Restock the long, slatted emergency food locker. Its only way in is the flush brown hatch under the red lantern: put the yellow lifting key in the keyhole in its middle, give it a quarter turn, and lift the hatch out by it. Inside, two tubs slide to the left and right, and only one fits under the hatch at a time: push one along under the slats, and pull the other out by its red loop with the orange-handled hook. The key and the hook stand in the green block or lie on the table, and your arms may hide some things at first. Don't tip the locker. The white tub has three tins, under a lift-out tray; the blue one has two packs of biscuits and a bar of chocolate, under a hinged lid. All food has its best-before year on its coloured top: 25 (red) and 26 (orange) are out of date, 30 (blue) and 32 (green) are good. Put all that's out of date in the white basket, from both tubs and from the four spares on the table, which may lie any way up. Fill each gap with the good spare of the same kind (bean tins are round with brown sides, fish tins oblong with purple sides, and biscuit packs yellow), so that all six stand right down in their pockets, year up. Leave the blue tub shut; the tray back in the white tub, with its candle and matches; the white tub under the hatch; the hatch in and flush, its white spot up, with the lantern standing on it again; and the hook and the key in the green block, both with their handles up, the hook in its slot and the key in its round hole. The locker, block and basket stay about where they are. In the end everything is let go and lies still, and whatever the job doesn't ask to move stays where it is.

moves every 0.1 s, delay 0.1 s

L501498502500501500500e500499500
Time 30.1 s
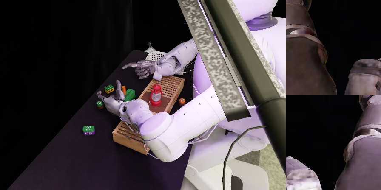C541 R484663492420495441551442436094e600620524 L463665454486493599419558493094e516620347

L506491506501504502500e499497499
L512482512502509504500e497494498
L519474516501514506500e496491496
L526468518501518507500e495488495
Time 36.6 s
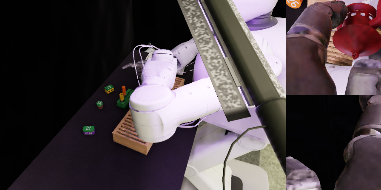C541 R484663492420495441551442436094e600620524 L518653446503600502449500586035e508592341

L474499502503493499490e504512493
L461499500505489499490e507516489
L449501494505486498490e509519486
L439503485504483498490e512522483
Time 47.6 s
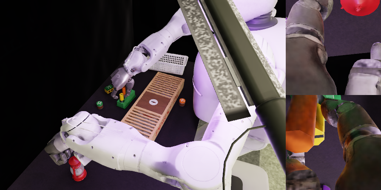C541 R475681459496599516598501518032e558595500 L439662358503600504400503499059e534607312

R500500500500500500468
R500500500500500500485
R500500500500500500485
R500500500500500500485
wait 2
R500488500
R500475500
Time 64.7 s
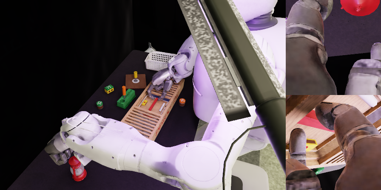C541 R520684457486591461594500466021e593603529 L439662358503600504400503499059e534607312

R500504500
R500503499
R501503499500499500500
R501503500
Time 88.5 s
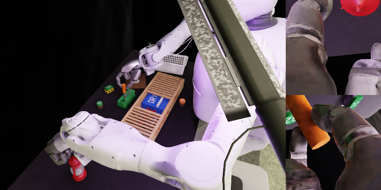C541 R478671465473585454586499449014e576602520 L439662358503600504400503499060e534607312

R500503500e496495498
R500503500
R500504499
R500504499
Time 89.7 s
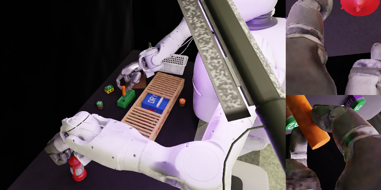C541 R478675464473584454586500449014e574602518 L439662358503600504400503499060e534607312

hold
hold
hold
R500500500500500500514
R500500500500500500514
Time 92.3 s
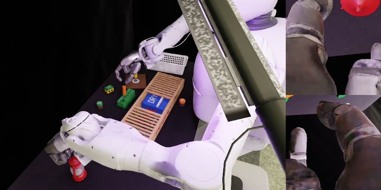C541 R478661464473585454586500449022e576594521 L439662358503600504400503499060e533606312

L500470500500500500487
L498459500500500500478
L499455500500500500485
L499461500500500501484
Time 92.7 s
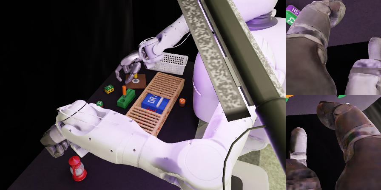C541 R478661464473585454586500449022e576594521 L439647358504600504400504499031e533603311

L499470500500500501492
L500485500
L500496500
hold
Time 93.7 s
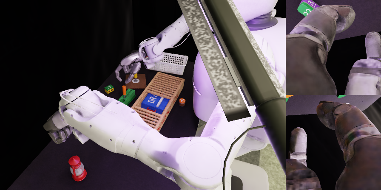C541 R478661464473585454586500449022e576594521 L445652375503600503401503511021e531605314

L587568625508526499500e494534523
L558537574506515499500e497520514
L571528572508515497500e498520516
L609527596514520496500e498527523
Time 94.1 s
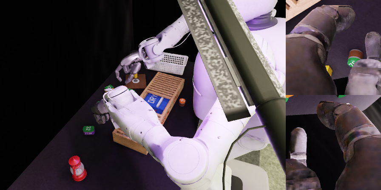C541 R478661464473585454586500449022e576594521 L475672414507599512408502539021e529616321

L580516564510514495500e499519516
L570503547509511495500e500515514
L585499551512512495500e501517516
L569496538510509495500e501513512
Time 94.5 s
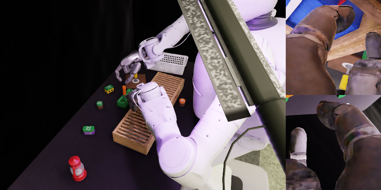C541 R478661464473585454586500449022e576594521 L514676441519594527418500558021e529623327

L524497513504503498500e501505505
L504499502
hold
hold
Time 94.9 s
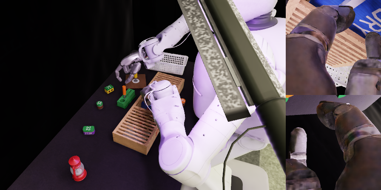C541 R478661464473585454586500449022e576594521 L520675444522593529420500560021e530626330

hold
L501509503e501505504
L506526509e504512511
L510530510e504514512
L507515505e502507506
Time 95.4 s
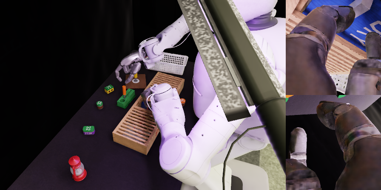C541 R478661464473585454586500449022e576594521 L522684447521593529420500560021e530628332

L502503501
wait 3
L500501500
L500503500500499500500
L500503500
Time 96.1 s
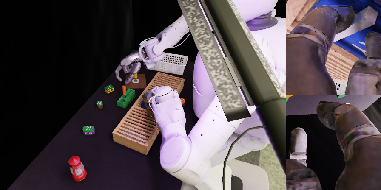C541 R478661464473585454586500449023e576594521 L523685447522593529420500560021e531630333

L501504500
L500504500
L500504500e508507500
L501502500e508507500
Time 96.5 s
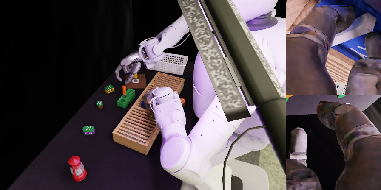C541 R478661464473585454586500449023e576594521 L522686447521593530419499559021e532631333

hold
L500500500
hold
hold
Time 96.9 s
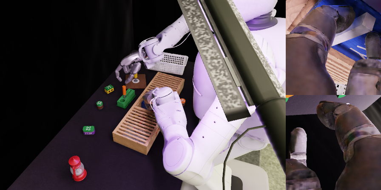C541 R478661464473585454586500449023e576594521 L523686447521593530419499559021e533632333

hold
L500500500500500500490
L500500500500500500490
hold
hold
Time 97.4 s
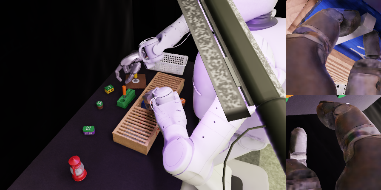C541 R478661464473585454586500449023e576594521 L523686447521593530419500559011e533632333

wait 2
L500501500
hold
L500500500500500500489
L500500500500500500489
L500500500500500500494
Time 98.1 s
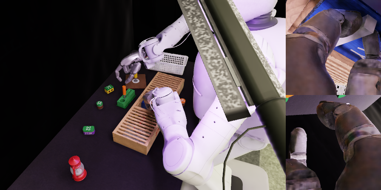C541 R478661464473585454586500449023e576594521 L523686447522593529419500559009e533632333

L500500500500500500494
L500500500500500500495
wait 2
L498500495
L496500491
L495501491
L496501492e507500493
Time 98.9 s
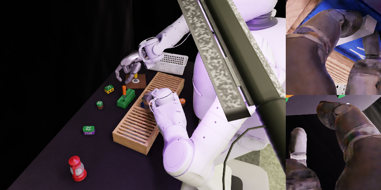C541 R478661464473585454586500449023e576594521 L522686445522593530420500560009e534631331

L496500492e507501493
L496500492
L496501493
L497501494
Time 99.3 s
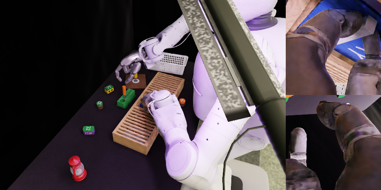C541 R478661464473585454586500449023e576594521 L520686442522593530420500560008e535630328

L497501494
L497501494
L497500495
L498500495
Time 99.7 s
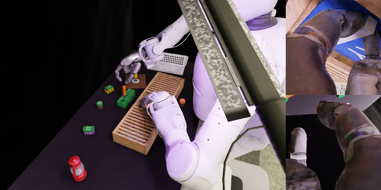C541 R478661464473585454586500449023e576594521 L519686440522593530420500559008e535629327

L498501496
L498501496e505502497
L498500496e506502496
L498500496
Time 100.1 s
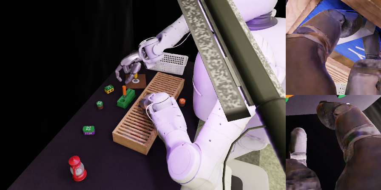C541 R478661464473585454586500449023e576594521 L519686439522593530419500559008e536629326

L498501496
L498501496
L498501495
L498500495
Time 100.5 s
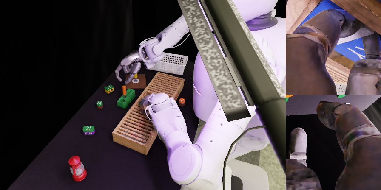C541 R478661464473585454586500449023e576594521 L518686437522593530420500559008e537628325

L498500496
L499501497
hold
hold
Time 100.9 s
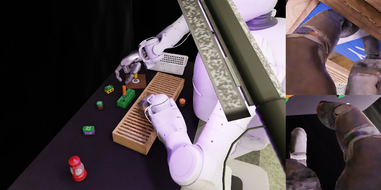C541 R478661464473585454586500449023e576594521 L517686436521593530419500559008e536628324

hold
L499495500497500494495
L498490501494500488495
L498490501494500489495
L498492501495500491495
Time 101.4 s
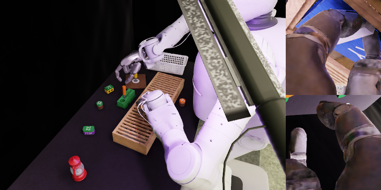C541 R478661464473585454586500449023e576594521 L517683436533591524420513559008e534628327

L497491502494500488495
L496489503493500486495
L496489503493500486495
L495489503493500486495
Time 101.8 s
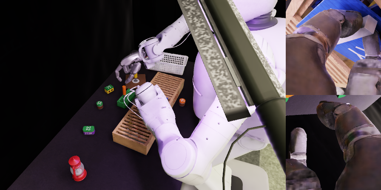C541 R478661464473585454586500449023e576594521 L515679437550585515425534556008e531629332

L497493502496500493495
L499498501
hold
hold
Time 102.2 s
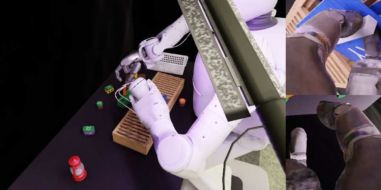C541 R478661464473585454586500449023e576594521 L515678437555582512427541555008e529629335

hold
L500499501500500500514
L500499501500500500512
L500499500500500500509
L501499500
L501487500
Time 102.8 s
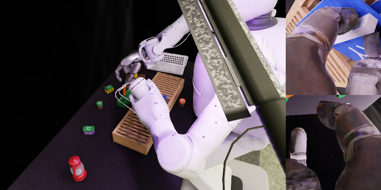C541 R478661464473585454586500449023e576594521 L515677438555583512427541555015e528628335

L500476500e491487496
L499478500500500500524e489485496
L499485499500500500524
L500489499500500500535
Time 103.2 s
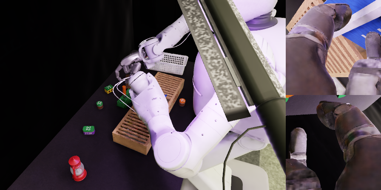C541 R478661464473585454586500449023e576594521 L515669438556582512427541555036e526625334

L500491499500500500524
L500496500500500500512
Le495493499
Le496494499
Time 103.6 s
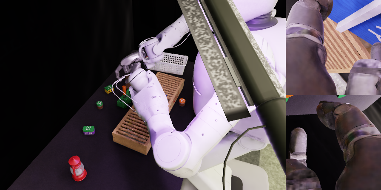C541 R478661464473585454586500449023e576594521 L515667438556582512427541555059e525624334

hold
hold
hold
hold
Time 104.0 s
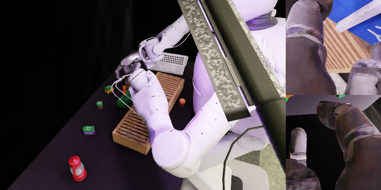C541 R478661464473585454586500449023e577594522 L515667438556582512427541555059e525623333

hold
R502502516502502499500e505498504
R509506556506507497500e519491515
R521508596511512494500e536484524
R532506613511515493500e546482526
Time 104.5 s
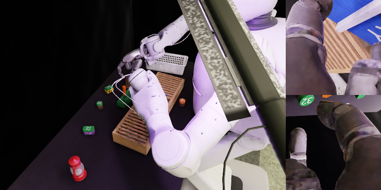C541 R483663486474590464581500442023e584591526 L515667438556582512427541555059e525623333

R536503601509515493500e544485521
R528502565505510495500e531490512
R512501525502504498500e513496505
R503500504
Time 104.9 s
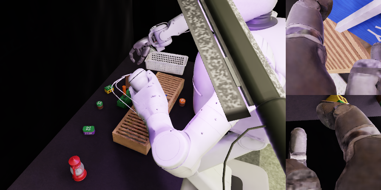C541 R494664515476594475571500430023e597586533 L515667438556582512427541555059e524623333

hold
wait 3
L501501500500501504500e499497499
L503502499499504513500e496492496
L505501499500506521500e494486493
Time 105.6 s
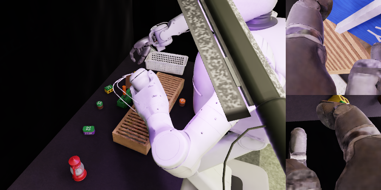C541 R494664515476594476572500430023e597586533 L515667438548587510425535557059e524621332

L508498500502507524500e494483491
L510495500504507521500e496484491
L508495500503505514500e498489494
L503498500501502506500e499495498
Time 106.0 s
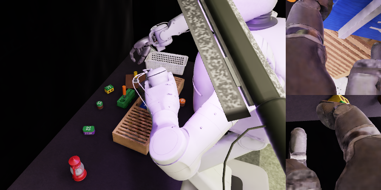C541 R494664515476594476572500430023e597586533 L519666438522597511425510565059e522616330

hold
hold
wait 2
L499502500500500502500e500500500
L498505500501502506500e500499499
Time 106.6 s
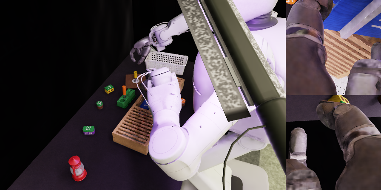C541 R494664515476594476572500430023e597586533 L519666438520597511425508565059e522615329

L498508501502504511500e500499498
L499510502503506515500e500498498
L502509503504508517500e500498498
L505507503504510517500e500498498
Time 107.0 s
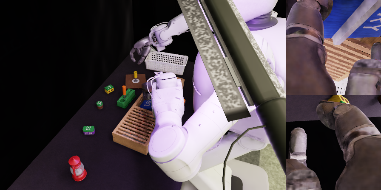C541 R494664515476594476572500430023e597586533 L518670439500599515431490571059e522614328

L507505503504510515500e500498498
L507503503504509511500e500498498
L506501502503506506500e500499499
L503500500501502502500e500500499
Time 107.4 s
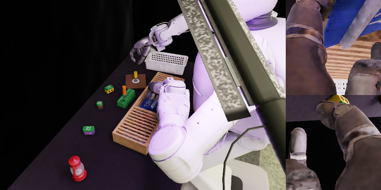C541 R494664515476594476572500430023e597586533 L521671440486597521443475578059e522614328

hold
hold
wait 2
L497506501
L495511501
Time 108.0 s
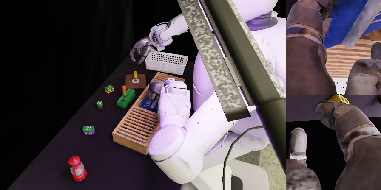C541 R494664515476594476572500430023e597586533 L520672440485597521443474578059e522614328

L495513502
L495513502
L498507501
L496498503
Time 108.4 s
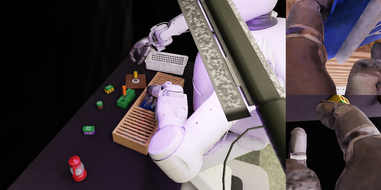C541 R494664515476594476572500430023e597586533 L518677440485597521443474578059e522615329

L493493505
L491488505
L491485505
L490484506
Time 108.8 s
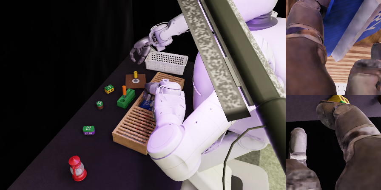C541 R494664515476594476572500430023e597586533 L515672442486597521443475578059e521614330

L490484506
L489485507
L488486507
L488487507
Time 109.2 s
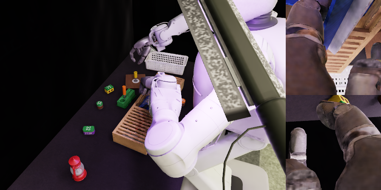C541 R494664515476594476572500430023e597586533 L510666445486597521443475578059e519612331

L488488507
L488491507
L489493506
L490493506
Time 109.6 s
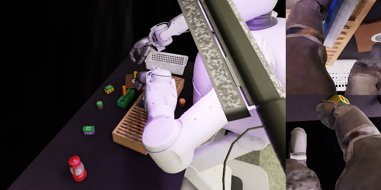C541 R494664515476594476572500430023e597586533 L505662447486597521443474578060e517611333

L491493506
L492494505e499504504
L495496503e501505502
L495498503
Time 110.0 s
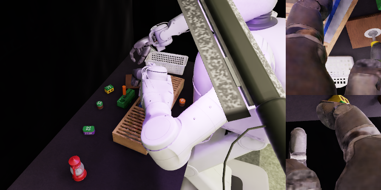C541 R494664515476594476572500430023e597586533 L502660449486597521443474578060e516611335

L494498504
L493497504
L494497504
L496498503
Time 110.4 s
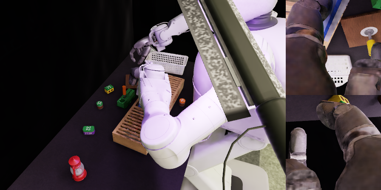C541 R494664515476594476572500430023e597586533 L499659451485597521443474578060e516612336

L496499503
L496499503
L496498503
L496499503
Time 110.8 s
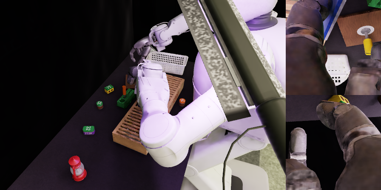C541 R494664515476594476572500430023e597586533 L498659452485597521443474578060e515612337

L496499503
L497499502
L497499502
L497499502
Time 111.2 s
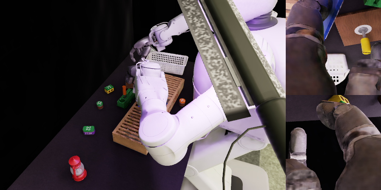C541 R494664515476594476572500430023e597586533 L496658452485597521443475578060e515611338

L497499502
L497499503
L497499503
L497499502
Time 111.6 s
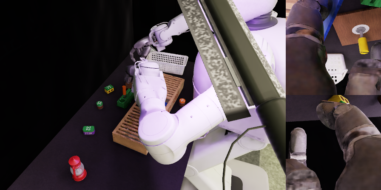C541 R494664515476594476572500430023e597586533 L495658453485597521443474578060e515611339

L497499502
L497498503
L498499502
hold
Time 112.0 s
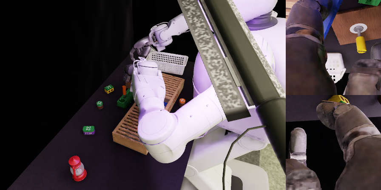C541 R494664515476594476572500430023e597586533 L493658454485597521443474578060e514611339

hold
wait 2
L503490499
L505481498
L502478498
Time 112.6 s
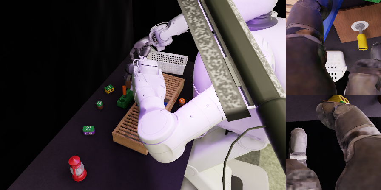C541 R494664515476594476572500430023e597586533 L495654454486597521443474578060e514610339

L500479499
L499488500
L499497500
hold
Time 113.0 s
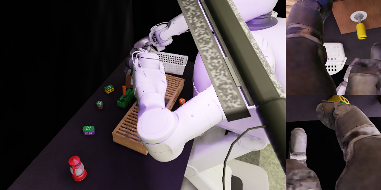C541 R494664515476594476572500430023e597586533 L495648453486597521443474578060e514609339

hold
L493502497500498499500e501501499
L475505491500492496500e503504497
L453510481501486491500e506508495
L437514469503481487500e509511492
